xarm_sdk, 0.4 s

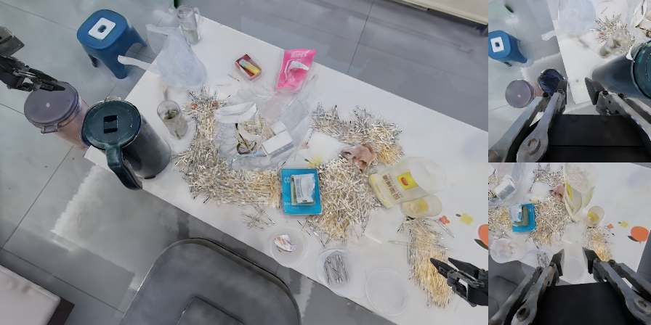R 359 -361 216, 35 19 -92, 46 -89 -1, 38. L 328 609 250, 41 -12 -91, -27 -96 0, 33. Camera 213 32 753, 27 14 -95, 45 -89 0
right.set_servo_cartesian([358.8, -361.0, 215.7, -179.7, -23.2, 27.5])
right.set_gripper_position(363)
left.set_servo_cartesian([328.3, 608.8, 249.5, 180.0, -25.0, -15.8])
left.set_gripper_position(318)

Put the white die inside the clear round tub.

right.set_servo_cartesian([370.8, -390.2, 223.2, -179.6, -24.7, 24.0])
right.set_gripper_position(364)
left.set_servo_cartesian([328.6, 608.6, 249.6, 180.0, -25.0, -15.8])
left.set_gripper_position(312)
